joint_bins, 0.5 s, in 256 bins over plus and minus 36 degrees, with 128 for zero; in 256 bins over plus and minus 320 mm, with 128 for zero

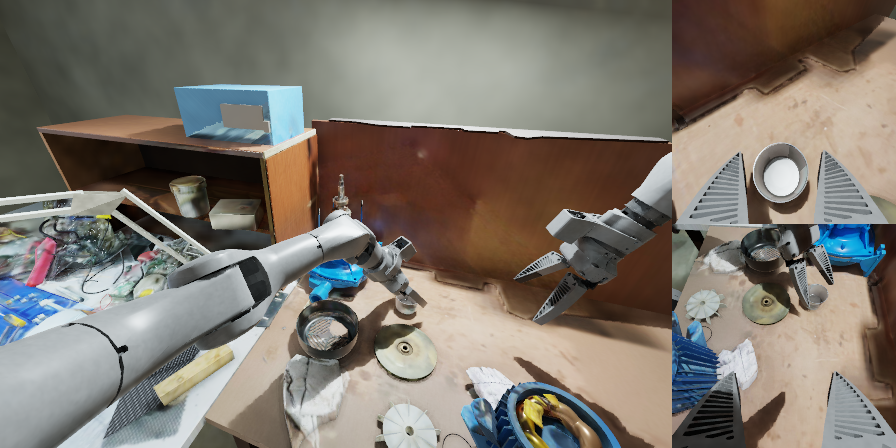R joints 85 -77 -152 -80 39 -4 71, 492 -421 202, 11 40 -91, 96 -27 0, 119. L joints -10 -2 66 -49 -35 45 -22, 655 -210 63, 32 -56 -77, -87 -50 0, 98. Base. Camera 46 22 651, 87 -1 -50, -1 -100 0

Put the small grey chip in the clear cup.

128 128 128 128 128 128 128 255 122 134 123 110 123 146 130 85 128 128 128
